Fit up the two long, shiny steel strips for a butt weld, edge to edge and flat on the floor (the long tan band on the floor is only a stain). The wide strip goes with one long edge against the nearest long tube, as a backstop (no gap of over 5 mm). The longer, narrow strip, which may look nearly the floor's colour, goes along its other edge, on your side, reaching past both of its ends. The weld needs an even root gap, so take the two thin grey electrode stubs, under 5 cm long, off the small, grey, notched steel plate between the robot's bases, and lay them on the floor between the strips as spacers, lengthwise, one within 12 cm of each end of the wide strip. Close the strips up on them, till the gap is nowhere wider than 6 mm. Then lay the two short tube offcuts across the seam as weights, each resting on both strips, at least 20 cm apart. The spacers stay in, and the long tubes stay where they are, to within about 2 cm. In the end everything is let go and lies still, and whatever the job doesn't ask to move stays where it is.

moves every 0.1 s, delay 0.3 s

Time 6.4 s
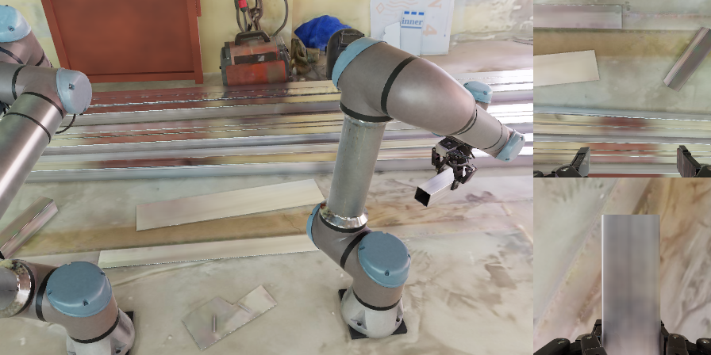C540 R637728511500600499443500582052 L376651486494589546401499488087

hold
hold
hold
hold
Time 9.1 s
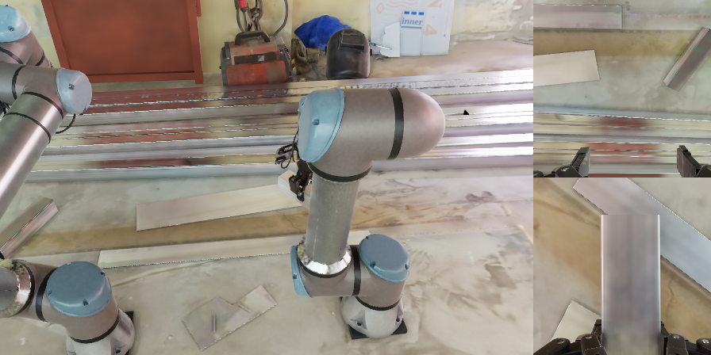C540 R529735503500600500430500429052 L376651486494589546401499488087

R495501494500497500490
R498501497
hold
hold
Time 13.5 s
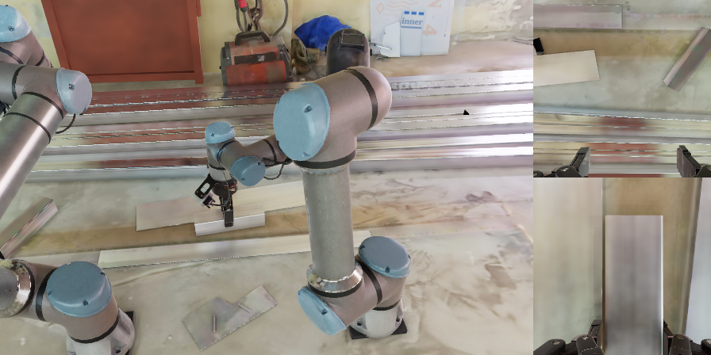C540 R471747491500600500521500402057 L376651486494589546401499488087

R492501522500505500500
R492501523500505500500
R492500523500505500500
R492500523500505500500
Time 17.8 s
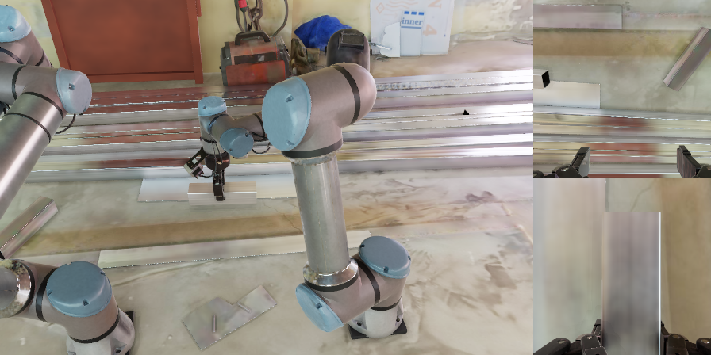C540 R465740511500600499504499400052 L376651486494589546401499488087

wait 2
R504500501500502500490
R514497504500507500490
R530492508500515500490
R551487512500525500490
R572482514500535500490
R591478513500545500490
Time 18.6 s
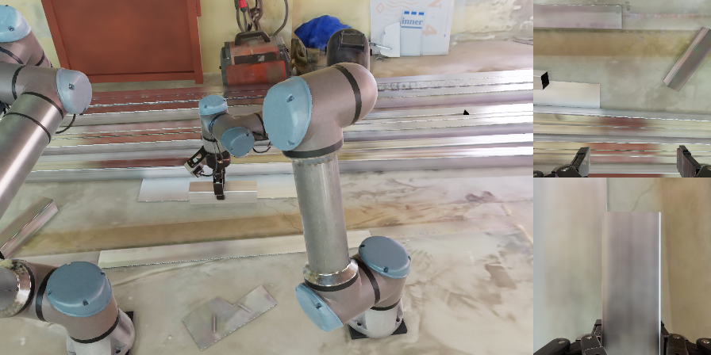C540 R466739512500600500502500400052 L376651486494589546401499488087

R607476508500553500490
R619476501500561500490
R626478492500567500490
R629482481500572500490
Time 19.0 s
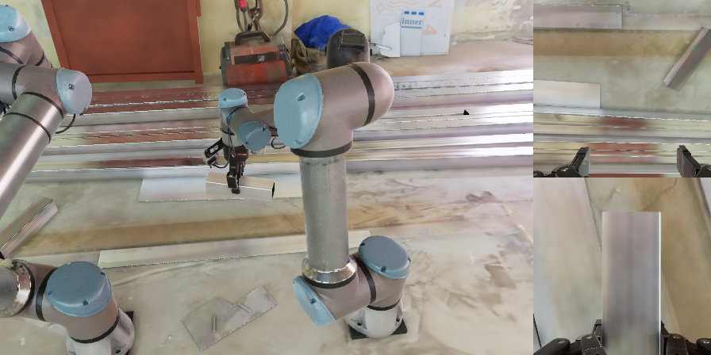C540 R481735515500600500476500403052 L376651486494589546401499488087

R599488481500557500490
R596492472500559500490
R593497464500561500490
R595500455499567500490
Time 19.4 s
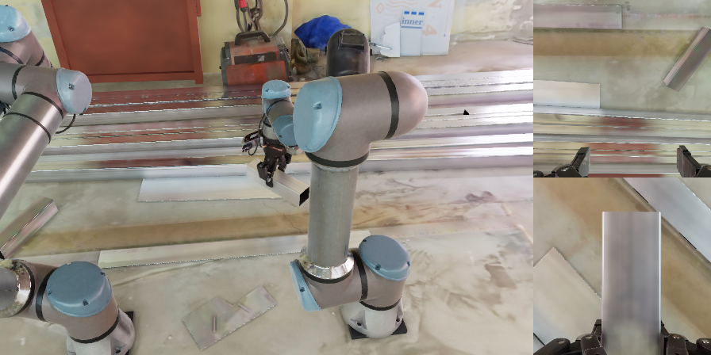C540 R511729514500600500430500429052 L376651486494589546401499488087

R593505448499571500490
R585509443499572501490
R574514442500570501490
R562517443500565500490
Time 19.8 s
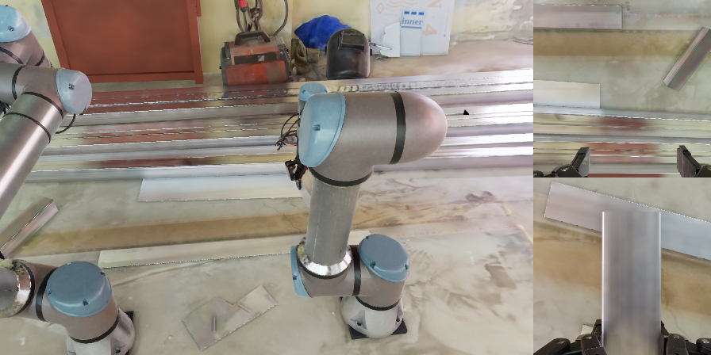C540 R534727506500600501404500472052 L376651486494589546401499488087

R549519448500559500490
R538518454500551500490
R528517463499541500490
R519513473499530500490
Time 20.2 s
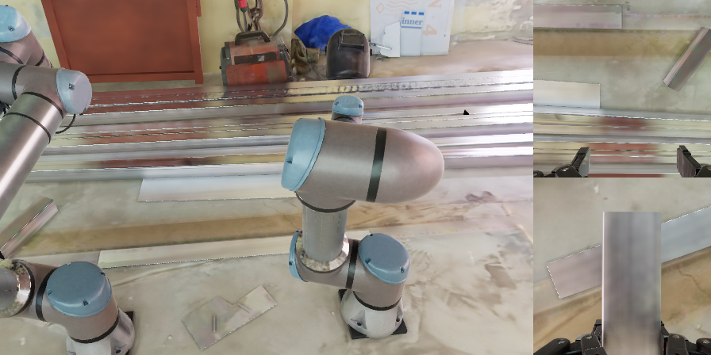C540 R553729492500600500404500530052 L376651486494589546401499488087

R511509482499519500490
R506506489500511500490
R503504494500505500490
R501503496
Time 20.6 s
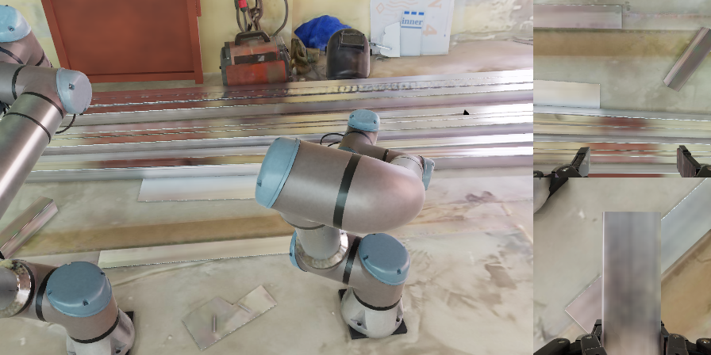C540 R560733483500600500421500562052 L376651486494589546401499488087

R500502498
hold
hold
R503500501500503501490
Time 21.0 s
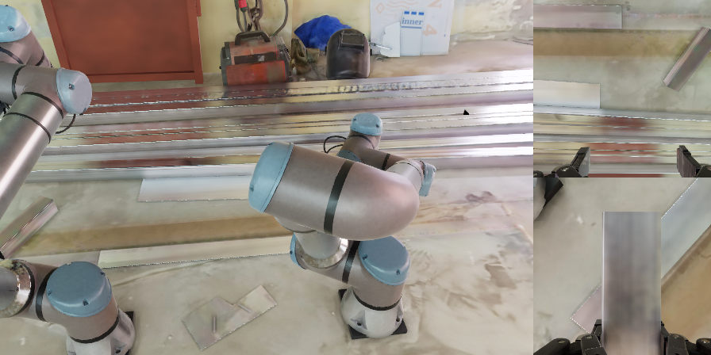C540 R561734481500600500426500567052 L376651486494589546401499488087

R511499504500509501490
R524497509500518500490
R540495513500530500490
R558492517500542500490
R575490518500553500490
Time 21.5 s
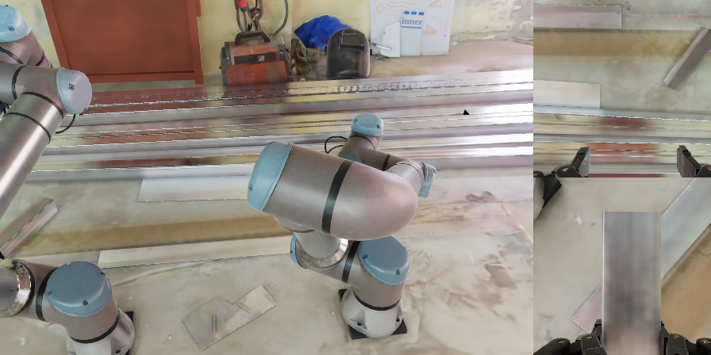C540 R562734481500600500428500569052 L376651486494589546401499488087

R592489515500563500490
R607489509500571500490
R619489500500578500490
R628490488500582500490
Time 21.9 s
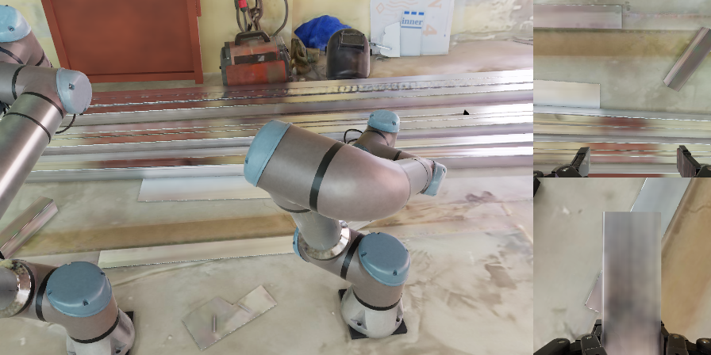C540 R575733484500600500453500588052 L376651486494589546401499488087

R601493486500564500490
R603494475500565500490
R604495464500567500490
R610496452500572500490
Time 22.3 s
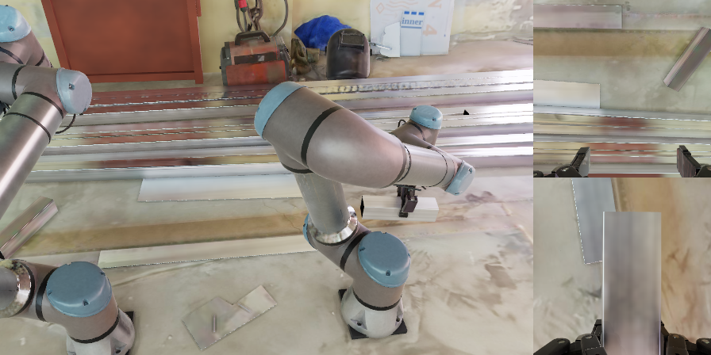C540 R601731485500600500513500599052 L376651486494589546401499488087

R612496441500574500490
R606497433500573500490
R595498429500567500490
R581499432500559500490
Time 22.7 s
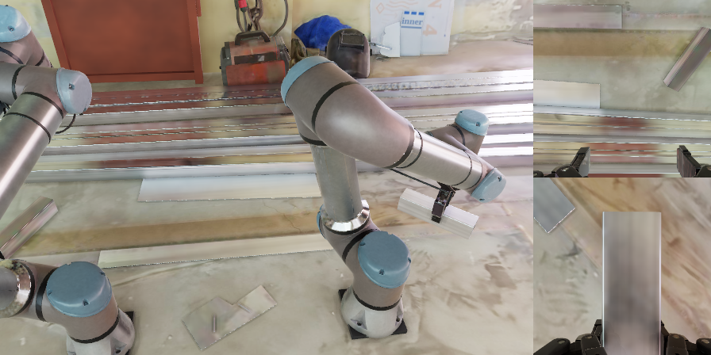C540 R626730477500600500564500577052 L376651486494589546401499488087

R564500440500548500490
R546500454500535500490
R529500469500523500490
R517500482500513500490
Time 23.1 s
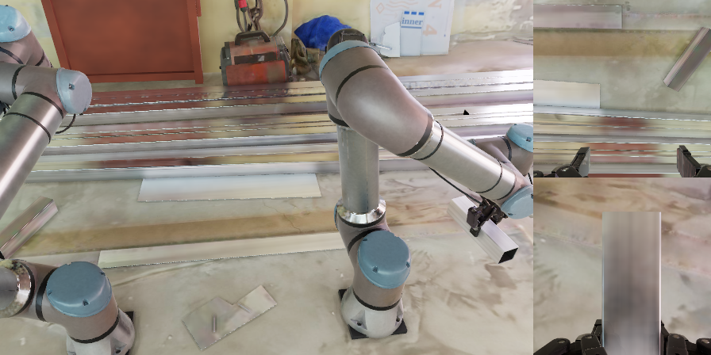C540 R649729460500600500595500530052 L376651486494589546401499488087

R509500491500507500490
R505499496
R503499498
R502499500
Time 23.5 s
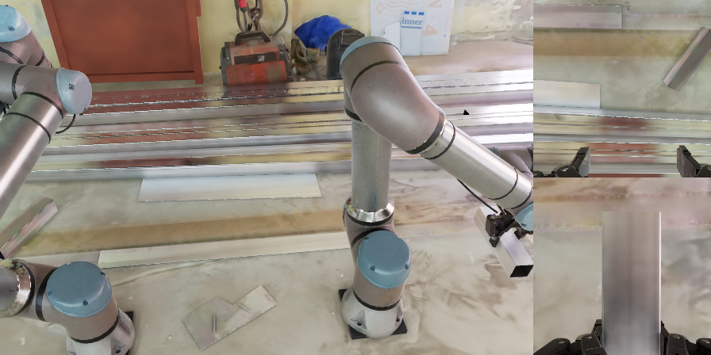C540 R657729451499600500600501507052 L376651486494589546401499488087

hold
hold
hold
hold
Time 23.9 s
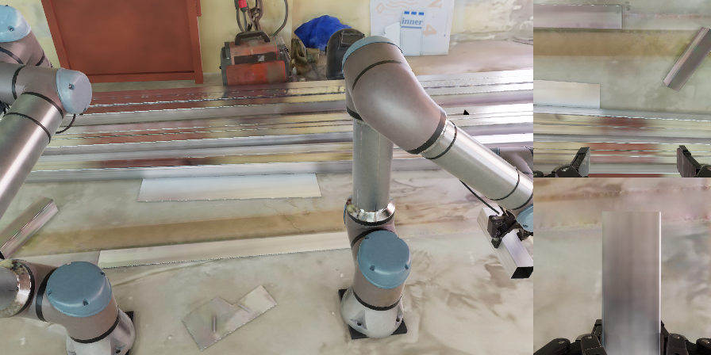C540 R658729450500600500600500505052 L376651486494589546401499488087

hold
L503502502500501500500
L513507507499505501500
L528516515497511501500
L548527524496518502500
L570539530494526503500
L593551532493534505500
L614562529491541506500
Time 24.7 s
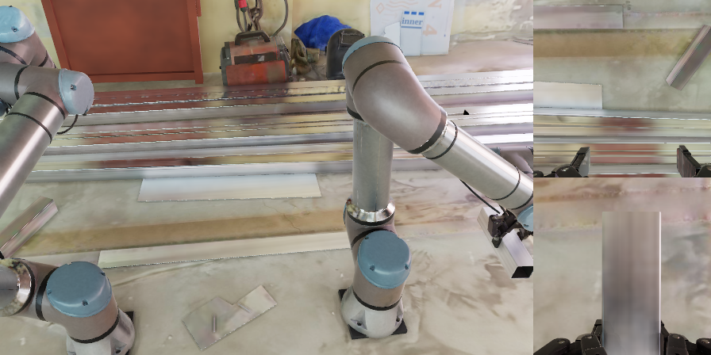C540 R658729451500600500600500505052 L379652488495589545400499491087

L594551520493533505500
L608559512492538506500
L621566500492543507500
L599554497494535505500
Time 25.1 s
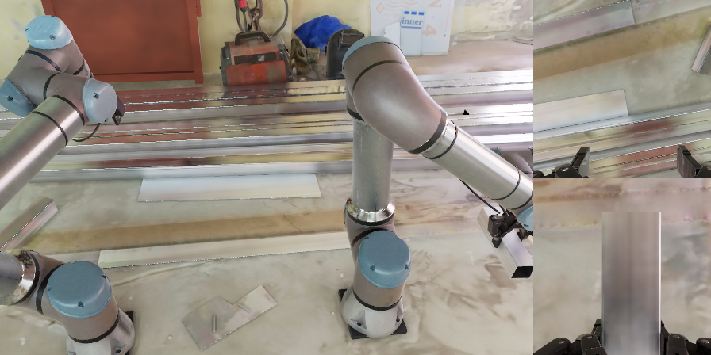C540 R658729451500600500600500505052 L399663495503591541402495517087

L614565484493541507500
L625573468492546508500
L601560470494538506500
L611570453493544508500
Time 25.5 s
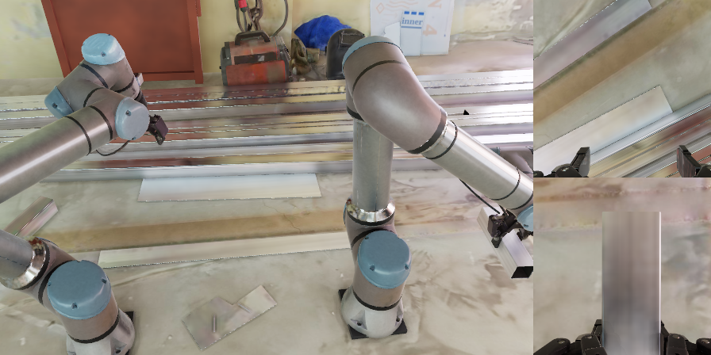C540 R658729451499600500600501505052 L425677496510594533412492547087

L580552461495533506500
L590562443495540507500
L596571424494546509500
L577559434495538507500
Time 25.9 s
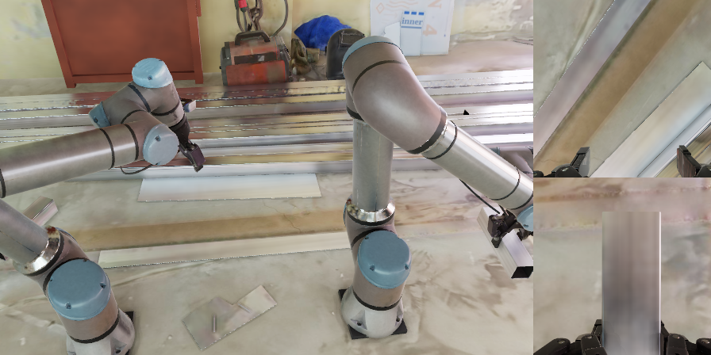C540 R658729450499600500600501505052 L452693489514596523434491574087

L578567417495543508500
L572571404495547509500
L555557421496537507500
L550561409496541508500
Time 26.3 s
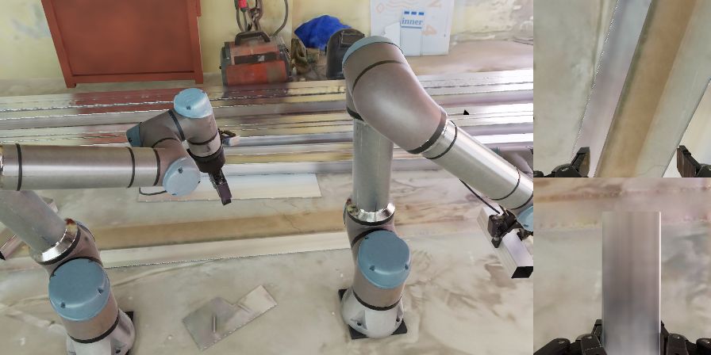C540 R658729450499600500600501505052 L473708474514598515463492592087

L541562403497542509500
L534564395497545509500
L524551416498536507500
L515548419498535507500
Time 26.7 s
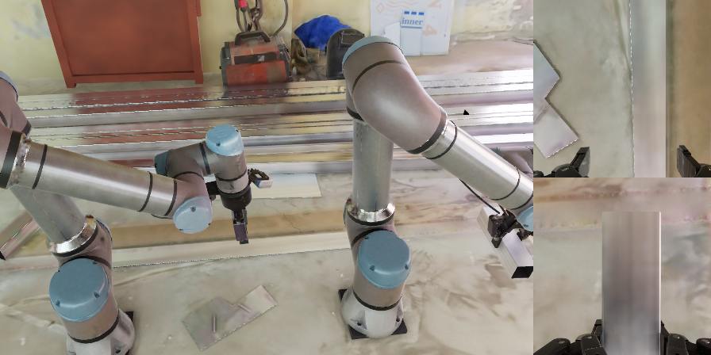C540 R658729450499600500600500505052 L487723453511599507497494600087

L508543425498532507500
L503540430498530507500
L500535439499527506500
L498527453499520504500
